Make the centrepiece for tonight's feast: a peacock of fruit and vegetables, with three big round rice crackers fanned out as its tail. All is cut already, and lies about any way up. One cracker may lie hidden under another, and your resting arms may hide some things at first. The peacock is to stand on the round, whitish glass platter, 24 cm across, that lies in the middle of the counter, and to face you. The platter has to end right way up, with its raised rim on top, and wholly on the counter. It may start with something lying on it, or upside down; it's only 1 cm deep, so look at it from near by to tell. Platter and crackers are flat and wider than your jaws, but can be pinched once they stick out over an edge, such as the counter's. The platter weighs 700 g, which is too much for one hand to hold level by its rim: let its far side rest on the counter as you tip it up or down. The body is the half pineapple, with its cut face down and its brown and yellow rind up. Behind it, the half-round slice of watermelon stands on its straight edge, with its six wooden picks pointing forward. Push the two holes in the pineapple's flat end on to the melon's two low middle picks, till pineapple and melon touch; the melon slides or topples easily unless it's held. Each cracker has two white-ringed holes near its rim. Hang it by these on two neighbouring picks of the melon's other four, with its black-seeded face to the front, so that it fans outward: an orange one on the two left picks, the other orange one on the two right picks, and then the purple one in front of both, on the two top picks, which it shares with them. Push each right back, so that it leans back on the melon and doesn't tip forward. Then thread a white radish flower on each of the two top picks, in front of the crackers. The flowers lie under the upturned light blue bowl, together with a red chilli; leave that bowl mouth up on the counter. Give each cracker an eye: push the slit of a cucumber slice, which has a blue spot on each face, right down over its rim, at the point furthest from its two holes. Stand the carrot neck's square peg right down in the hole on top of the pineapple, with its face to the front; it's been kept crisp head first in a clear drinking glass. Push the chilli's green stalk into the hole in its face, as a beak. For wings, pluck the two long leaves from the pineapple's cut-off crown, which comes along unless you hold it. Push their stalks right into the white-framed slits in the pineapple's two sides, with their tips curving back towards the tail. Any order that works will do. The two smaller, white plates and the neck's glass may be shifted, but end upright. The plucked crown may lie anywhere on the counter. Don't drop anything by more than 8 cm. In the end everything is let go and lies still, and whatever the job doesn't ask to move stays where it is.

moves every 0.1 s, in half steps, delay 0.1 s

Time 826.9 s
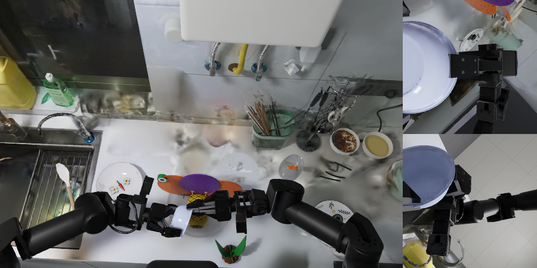C563 R500762316401511493487430571003e613729275 L502772307598512483497429429107e381736272

R501504496
R501504498
R499504498
R499504498
R499504498
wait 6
R515500500 L471498506
R528498503 L441496512501500502500
R535498505499502498498 L429496519
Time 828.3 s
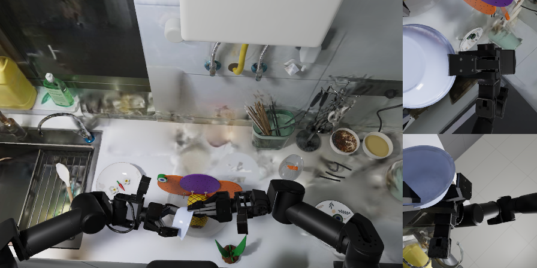C563 R502763315401511492486430570003e613728275 L498771307598512483496430429107e380734270

R522498504 L450498514
R539498506499498488498 L454512521505500517500
R560500507496496476498 L445522527510500528500
R555498512499500480498 L450516530511498524500
R554498508498500478498 L450518528509500525500
